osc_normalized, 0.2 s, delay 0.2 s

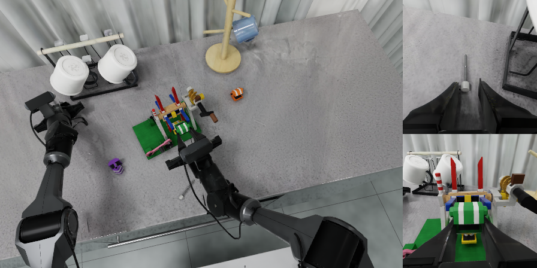R 436 -7 103, 94 30 -14, 30 -95 -1, 30. L 645 382 16, 77 33 -54, 39 -92 -1, 25. Camera 141 -2 759, 39 -7 -92, -20 -98 -1

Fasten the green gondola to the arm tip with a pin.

[0.000, 0.000, 0.000, 0.000, 0.000, 0.000, 1.00, 0.000, 0.000, 0.000, 0.000, 0.000, 0.000, 0.49]
